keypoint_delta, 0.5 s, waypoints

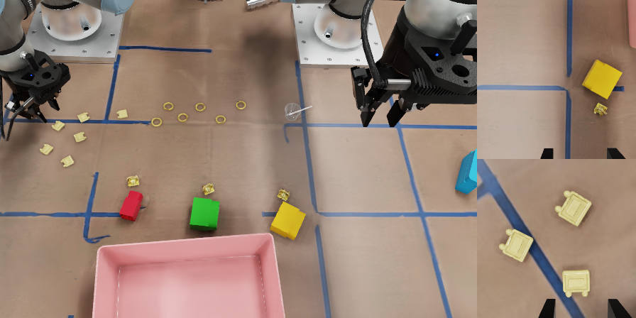R -393 749 532, 0 100 0, -50 0 -87, 36. L 234 458 335, -1 100 -6, -100 -1 -4, 36. Camera 804, 5 87 49, 100 -6 0

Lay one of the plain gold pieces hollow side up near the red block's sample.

R507545497500499507500499497 L500500500495500500504500500
